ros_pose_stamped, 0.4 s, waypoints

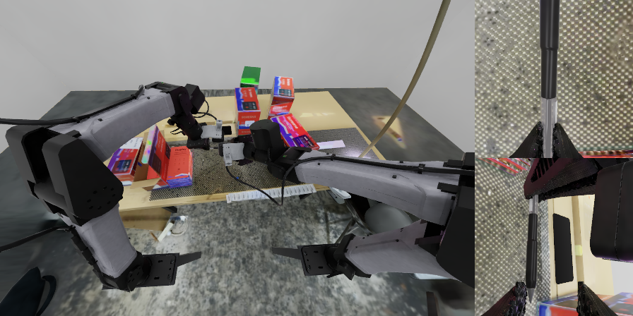R 372 19 146, 61 62 -49, 63 -2 78, 35. L 394 118 109, 5 -25 -97, -100 1 -5, 8. Camera 55 15 546, 54 -4 -84, -5 -100 2
right_pose: {position: {x: 0.3718, y: 0.0186, z: 0.1463}, orientation: {x: 0.507, y: 0.697, z: 0.502, w: 0.075}}
right_gripper: {position: 0.0353}
left_pose: {position: {x: 0.3942, y: 0.1178, z: 0.1088}, orientation: {x: 0.696, y: -0.706, z: 0.109, w: 0.071}}
left_gripper: {position: 0.0075}

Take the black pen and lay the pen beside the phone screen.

right_pose: {position: {x: 0.3174, y: -0.0047, z: 0.1522}, orientation: {x: 0.518, y: 0.704, z: 0.480, w: 0.076}}
left_pose: {position: {x: 0.3982, y: 0.1194, z: 0.1136}, orientation: {x: 0.697, y: -0.705, z: 0.115, w: 0.068}}
left_gripper: {position: 0.0000}
